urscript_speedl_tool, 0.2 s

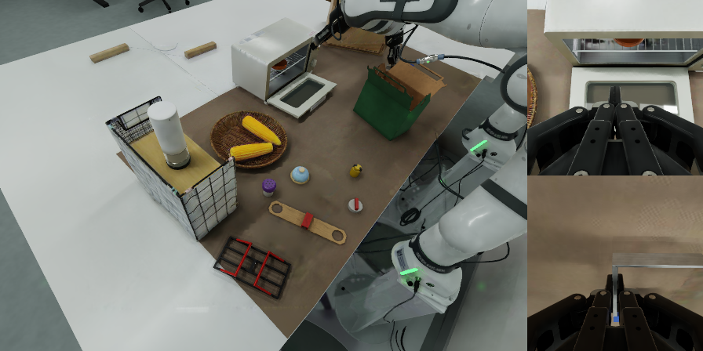R 682 666 1143, 36 90 -24, 55 0 84, 5. L 209 457 896, -42 84 35, 64 1 76, 0. Camera 716, 5 82 57, 100 -6 0

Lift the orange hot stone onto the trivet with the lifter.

speedl(in_tool([-0.034, -0.068, -0.128, 0.30, 0.05, 0.12]), a=5) # right
rq_move(255) # right
speedl(in_tool([0.000, 0.000, 0.000, 0.00, 0.00, 0.00]), a=5) # left
rq_move(255) # left
